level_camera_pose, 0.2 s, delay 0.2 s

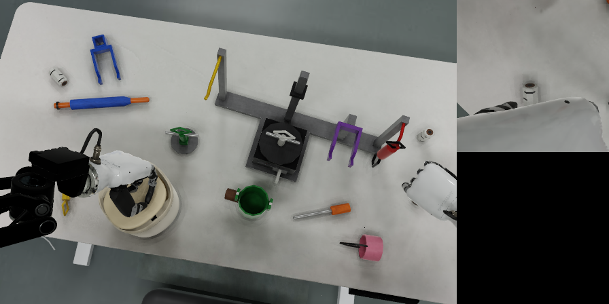R 402 913 149, 9 100 -1, -71 7 70, 37, tips -42 126 185, -42 180 195, -48 131 147, -67 136 137, -87 143 130. L -147 807 113, 34 79 -51, 39 37 84, 0, tips 18 121 194, 17 161 197, 28 130 154, 49 134 149, 71 139 144. Camera 967, 0 97 26, 100 0 0
R600728287509600499429507570037t500500500i500500500m500500500r500500500l500500500 L463702278534579449539537584000t500500500i500500500m500500500r500500500l500500500

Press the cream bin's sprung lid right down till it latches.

R601729286509600498429508570044t500501500 L464706277532581450538537584000
